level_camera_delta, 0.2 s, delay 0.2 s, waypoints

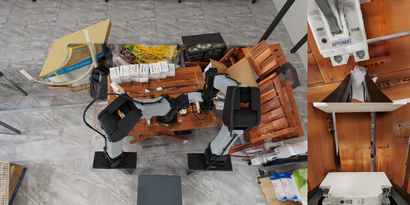R 254 861 427, -15 99 -3, -11 2 99, 68. L 62 865 340, 0 99 14, 100 1 -8, 17. Camera 883, 0 89 46, 100 0 0

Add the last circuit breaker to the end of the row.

R494499500500499500494 L499499504502498501495
